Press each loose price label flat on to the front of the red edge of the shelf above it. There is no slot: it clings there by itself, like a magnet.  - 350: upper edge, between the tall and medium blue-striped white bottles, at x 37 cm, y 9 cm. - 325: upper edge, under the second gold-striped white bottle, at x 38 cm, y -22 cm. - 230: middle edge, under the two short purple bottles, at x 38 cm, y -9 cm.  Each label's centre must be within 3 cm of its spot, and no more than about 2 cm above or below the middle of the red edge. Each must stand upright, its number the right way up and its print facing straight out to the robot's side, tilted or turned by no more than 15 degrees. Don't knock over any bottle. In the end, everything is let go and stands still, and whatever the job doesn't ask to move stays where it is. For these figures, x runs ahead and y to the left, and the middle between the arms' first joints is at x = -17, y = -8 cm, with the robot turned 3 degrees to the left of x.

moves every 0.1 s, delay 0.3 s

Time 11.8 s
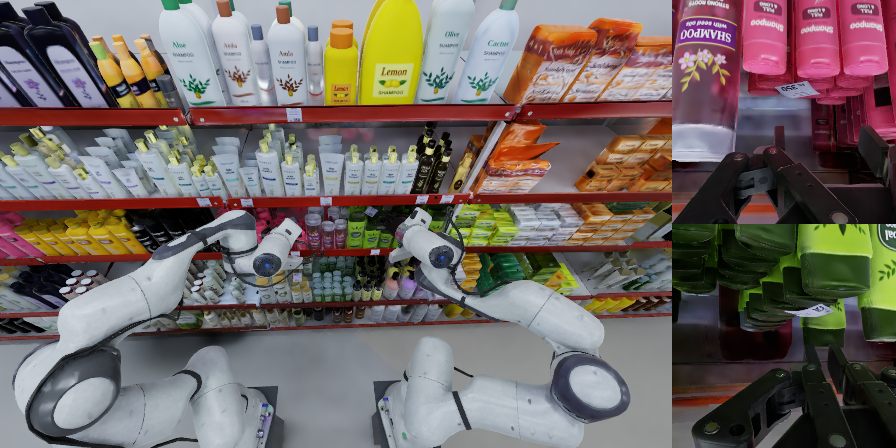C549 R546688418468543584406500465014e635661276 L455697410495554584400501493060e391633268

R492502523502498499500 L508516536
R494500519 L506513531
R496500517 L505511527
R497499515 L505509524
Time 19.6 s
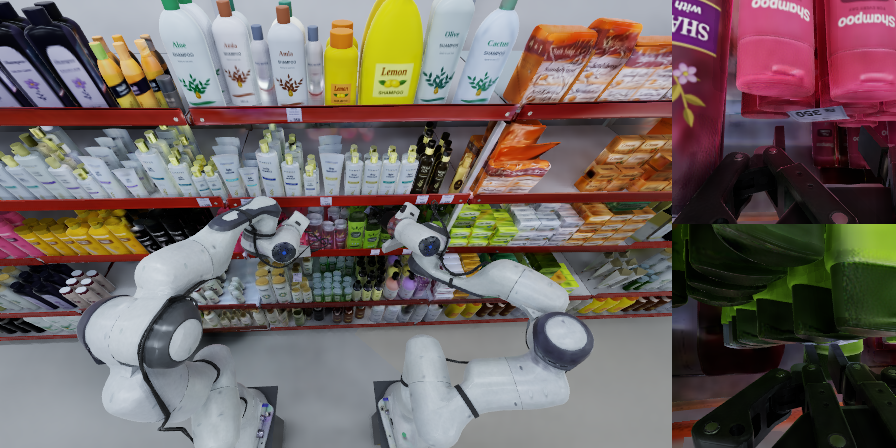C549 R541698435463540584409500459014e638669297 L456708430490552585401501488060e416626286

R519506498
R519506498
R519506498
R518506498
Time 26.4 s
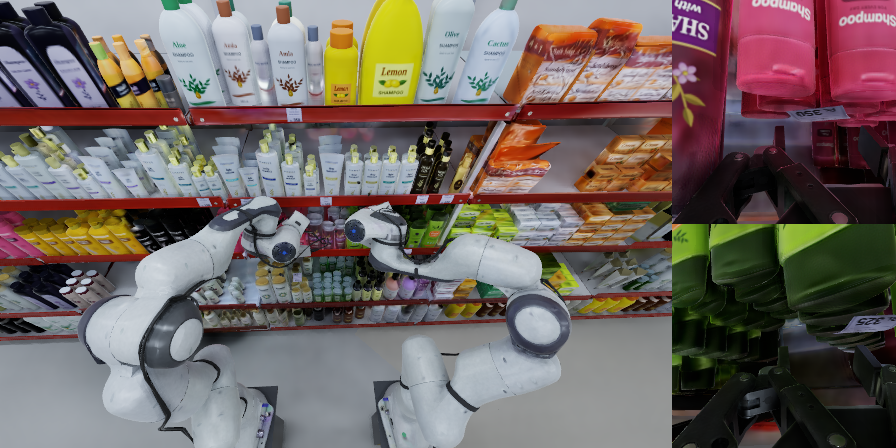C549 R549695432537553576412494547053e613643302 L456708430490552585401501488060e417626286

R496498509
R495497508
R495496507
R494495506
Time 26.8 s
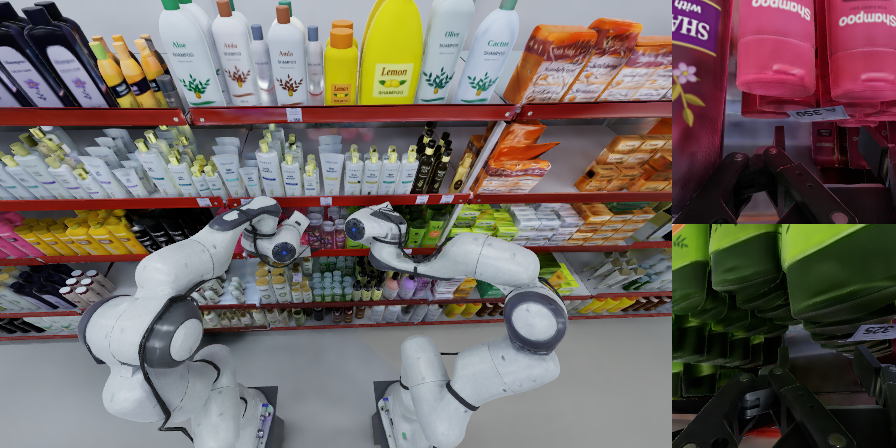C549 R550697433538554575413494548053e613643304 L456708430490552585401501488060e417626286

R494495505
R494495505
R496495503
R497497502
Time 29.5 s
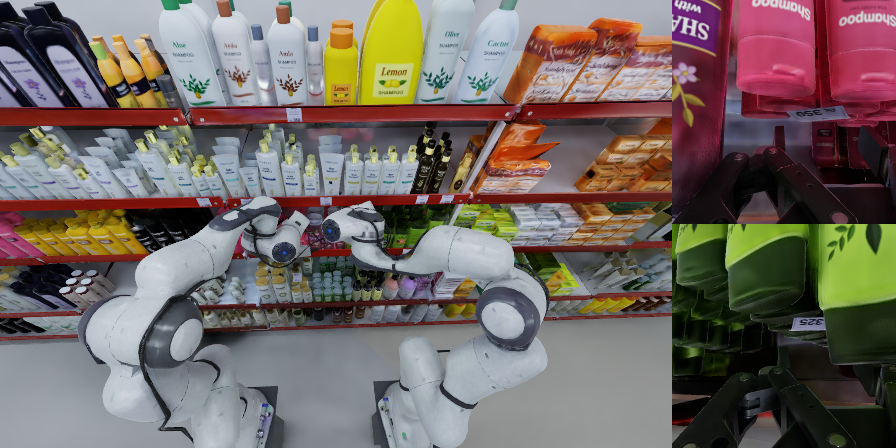C549 R537693432544549575414498551053e596634304 L456708430490552585401501488060e417626286

R504500497
R504500497
R504501497
R505502497
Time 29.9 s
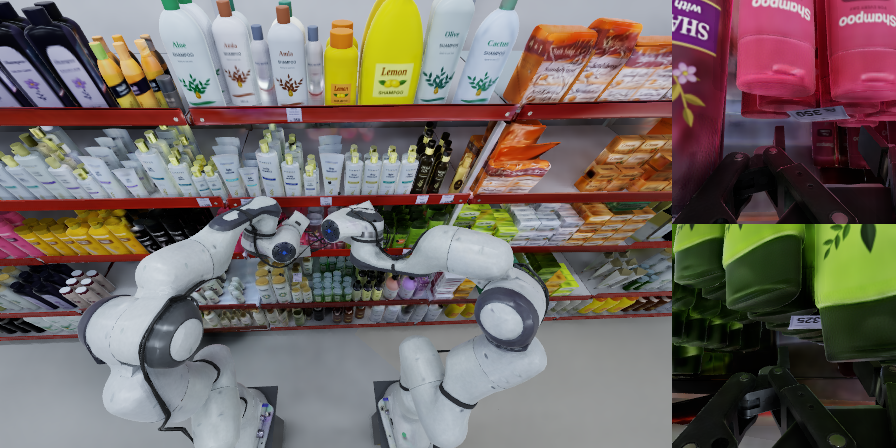C549 R537693432544549576414498551053e596634304 L456708430490552585401501488060e417626286

R504502497
R504503497
R504503497
R503503497
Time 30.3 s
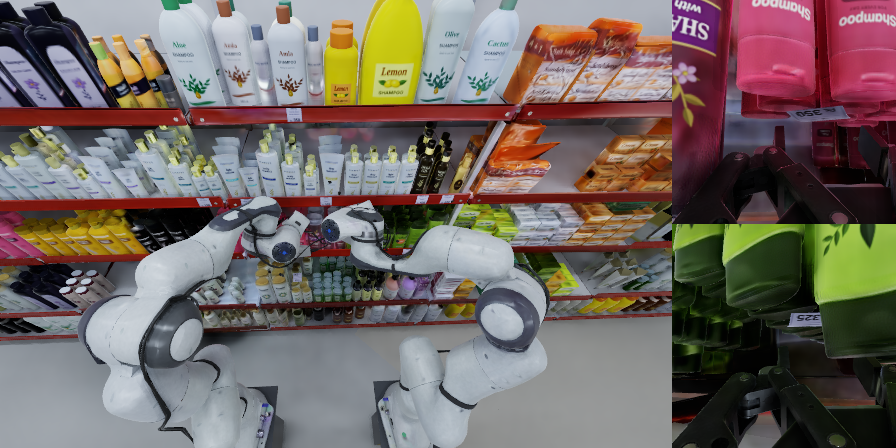C549 R537692432543549576414498551053e596634304 L456708430490552585401501488060e417626286

R503504497
R502504497
R502504497
R500503498
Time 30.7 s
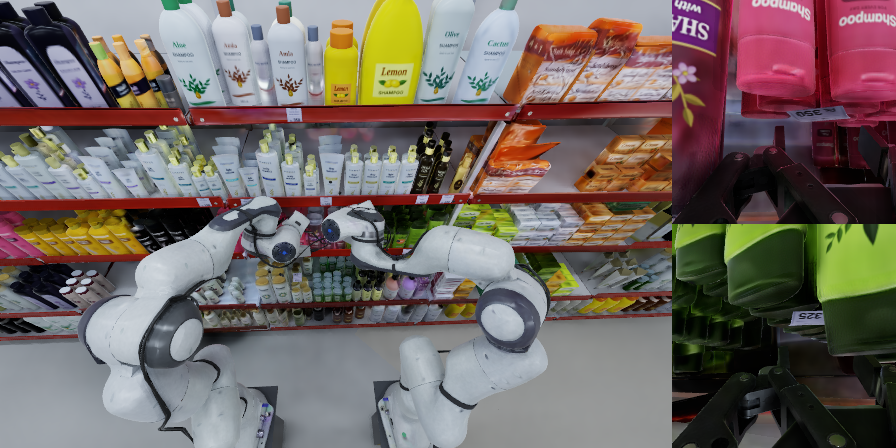C549 R537692432544549576414497551053e596634303 L456708430490552585401501488060e417626286

R499502498
R498501498
R498500499
R498499500
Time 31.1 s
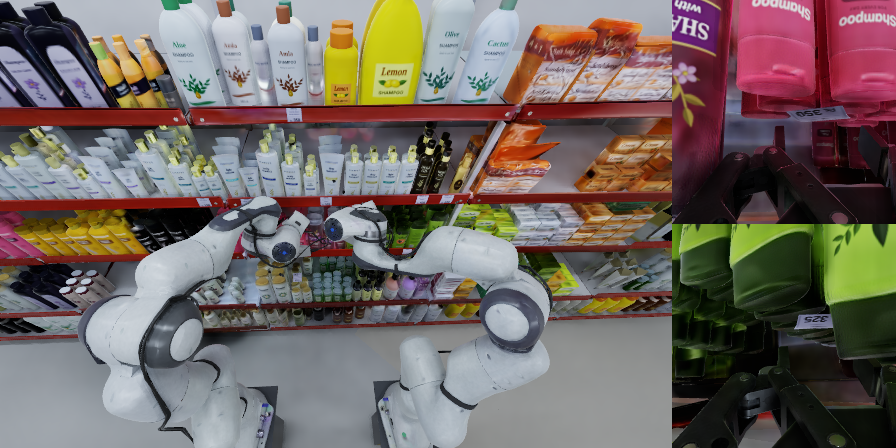C549 R538693431543550575414497551053e598635303 L456708430490552585401501488060e417626286

R499498501
R500498501
R501498501
hold
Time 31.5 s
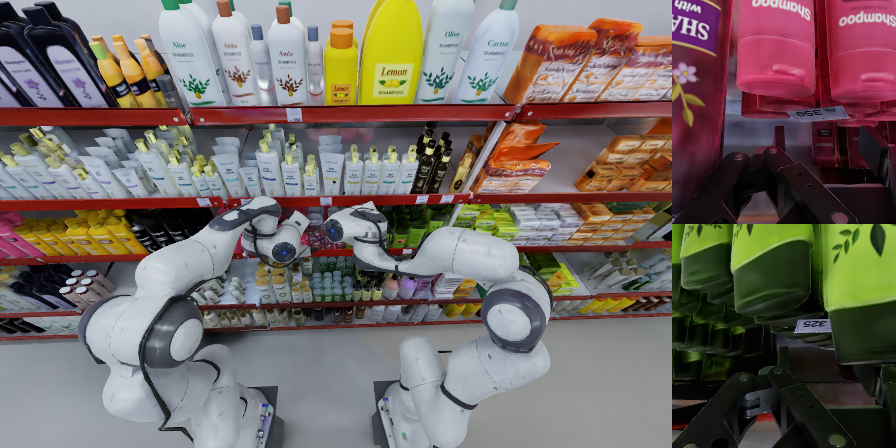C549 R538693431542551575413497550052e599635303 L456708430490552585401501488060e417626286

hold
hold
hold
hold
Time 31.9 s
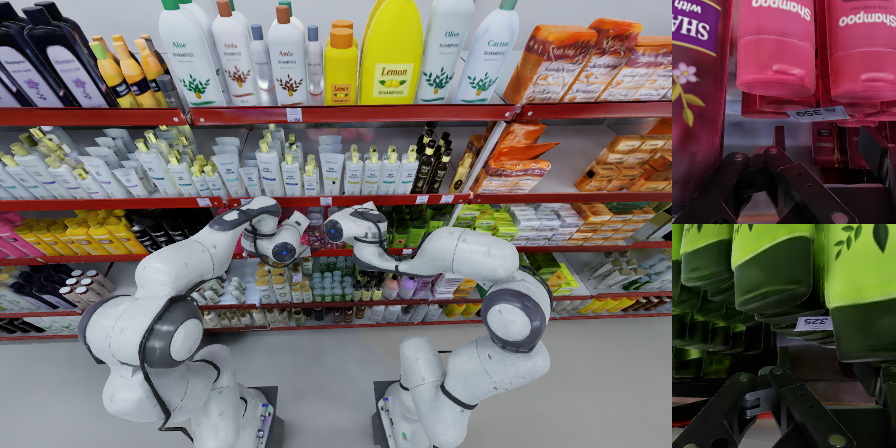C549 R538693431542550576413497550052e599635303 L456708430490552585401501488060e417626286

R501500501
R504500501
R510500501500499499500 L500500501
R515500500 L500500501500500499500
R520501500500496499500 L499500502
R522502499500494500500 L499500502
R519503500500488501461 L499500503
R515505500499482502461 L499500503501499499500
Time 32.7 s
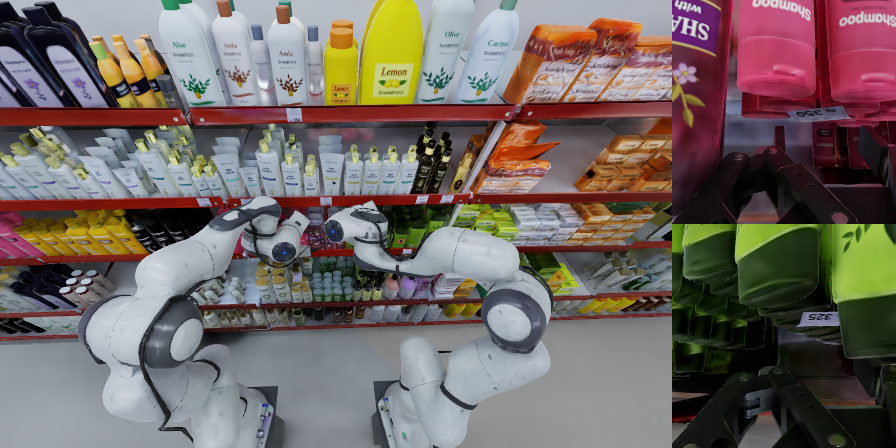C549 R540692431543548576414499550052e600635303 L457708430490552585401501488060e417626286

R511505500499477503462 L499500503
R509505499499475503477 L499500502
R507505499499473503493 L499501502
R506505498499473502500 L499501502
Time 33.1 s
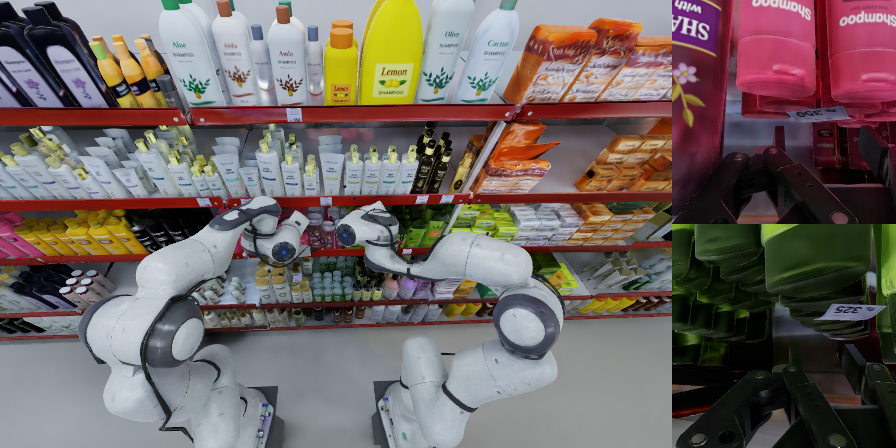C549 R545692433538546581409501542028e606638300 L456708430490552585401501488060e417626286

R504506499500472502500 L499502501
R503506499500473502500 L500502501
R498506499500473502500 L501503501
R494505498500473502500 L502503500
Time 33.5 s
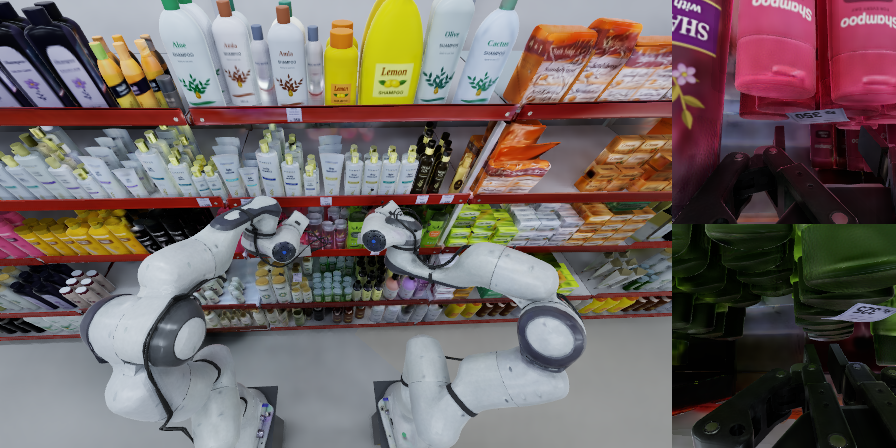C549 R547692435517545587402502518014e619646295 L456709430490552585401502487060e418626286

R489503499501475503500 L502503500
R487501501502478503500 L502502500
R488499502502482503500 L502502500
R488499503502486503500 L502501500
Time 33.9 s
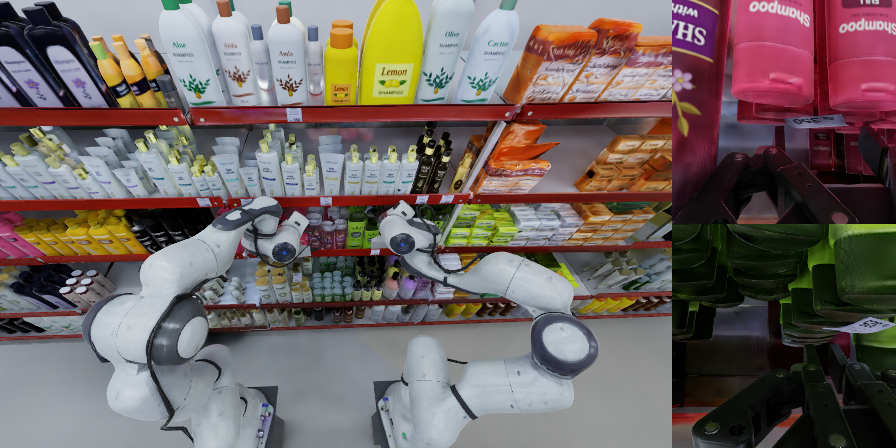C549 R547695435494546589400503492014e629655293 L456710430490552585401502486060e419626287

R487498505502489503500
R486498505501490503500 L502500500
R488497506501492503500 L502500500
R490497506501495503500
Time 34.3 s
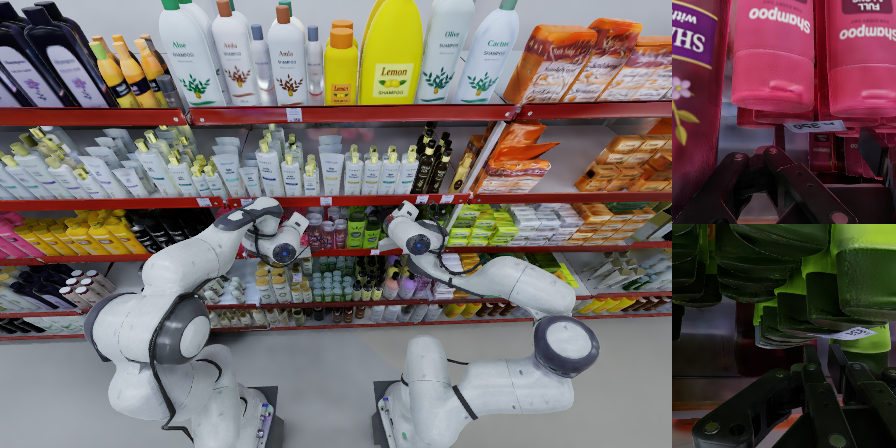C549 R544696435479545587403503475014e633660294 L456711430489552585401502486060e419626287

R494497505500497504500 L502500500
R496496503500497504500
R499496503500498504500
R500496502500498504500
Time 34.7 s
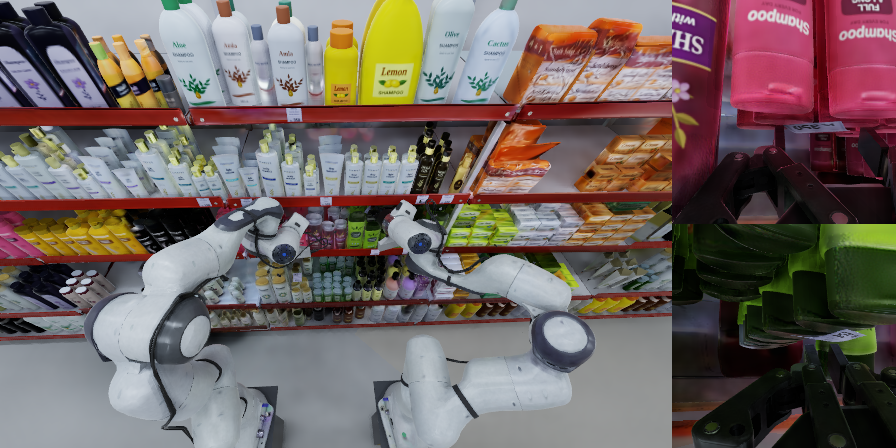C549 R541696435474544586405503470014e633661296 L456711430490551585401502487060e419626287

R500496502500498504500
R500496502500498504500
R500497502500498503500
R499498501
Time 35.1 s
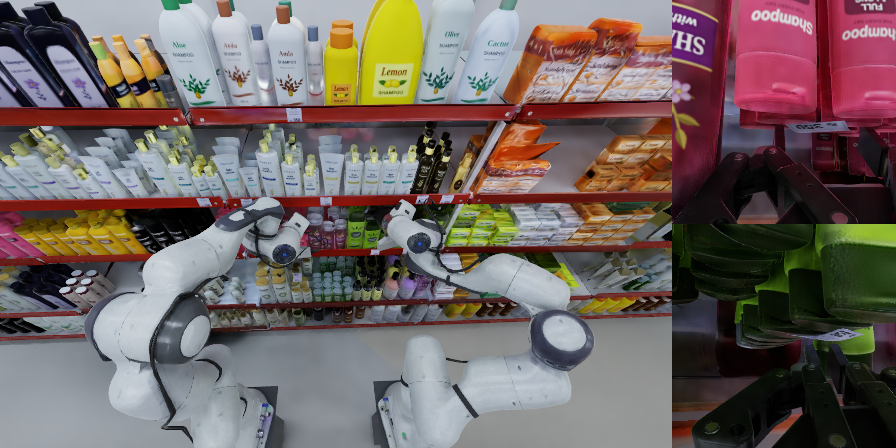C549 R541696436474544586405503469014e633661297 L456711430490551585401502488060e419626287

hold
R498500500
hold
hold
